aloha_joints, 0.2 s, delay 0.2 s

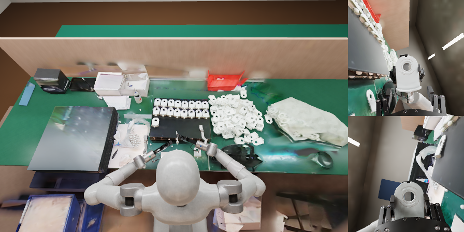R joints 22 40 -56 -83 109 21 37, 431 -7 179, 39 91 11, 26 1 -97, 53. L joints -20 51 67 -90 -116 7 -44, 386 56 169, 48 -87 14, -26 1 97, 70. Camera -81 14 1349, 51 1 -86, -3 -100 -2
[-0.345, 0.894, 1.163, -1.569, -2.021, 0.118, -0.768, 0.99, 0.386, 0.698, -0.969, -1.444, 1.909, 0.373, 0.644, 0.76]

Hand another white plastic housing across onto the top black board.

[-0.344, 0.893, 1.165, -1.569, -2.021, 0.118, -0.765, 1.00, 0.382, 0.696, -0.966, -1.447, 1.909, 0.375, 0.638, 0.59]
